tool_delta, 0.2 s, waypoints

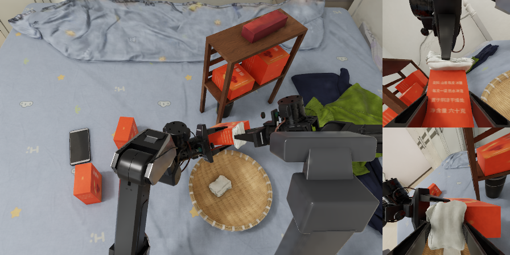R 168 633 377, -72 61 33, 65 45 61, 42. L 124 670 390, 91 13 40, 23 63 -74, 49. Camera 876, 2 85 53, 100 -2 0

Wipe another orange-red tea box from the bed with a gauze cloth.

R506532506503500499458 L501499500500501501458
